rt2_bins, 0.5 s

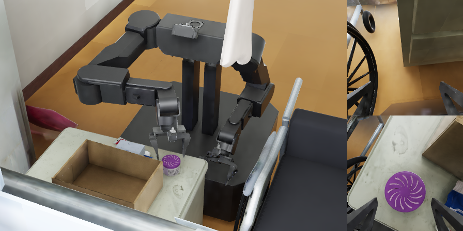R 548 76 55, 36 20 -91, 48 -88 0, 81. L 348 174 -198, 76 -7 -65, -9 -100 0, 99. Base. Camera 1781 562 1230, -74 -29 -61, -36 93 0

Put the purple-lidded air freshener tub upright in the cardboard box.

0 139 134 97 127 130 127 59 128 128 128 128 128 128 3 128 128 128
